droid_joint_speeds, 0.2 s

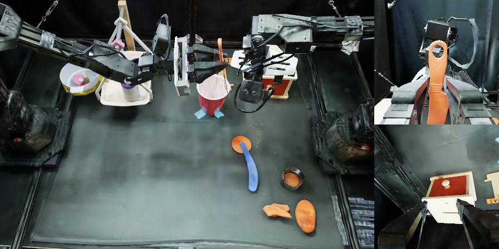R joints -8 -4 13 -12 97 -76, 87 -203 207, 18 -31 -93, 38 90 -23, 39. L joints 7 4 29 5 -47 -5, 47 -71 321, 3 -98 20, -100 -3 1, 19. Camera -427 -3 812, 52 1 -85, 3 -100 0

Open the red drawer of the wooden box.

[0.10, 0.09, 0.24, -0.31, -0.19, 0.01, 0.36, 0.00, -0.01, 0.01, -0.02, -0.01, 0.02, 1.00]
